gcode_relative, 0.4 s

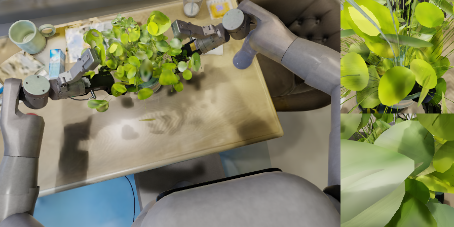R 473 -33 131, 0 85 -52, 100 -1 -1, 70. L 460 111 137, 16 -83 -53, -98 -19 0, 70. Camera 131 42 871, 23 -6 -97, -27 -96 0

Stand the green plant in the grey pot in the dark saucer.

T1 G91 G1 X19.2 Y6.7 Z-4.2 A-0.1 B-0.2 C0.1 S70.0
T2 G91 G1 X19.8 Y5.9 Z-3.9 A0.1 B0.0 C0.3 S70.0
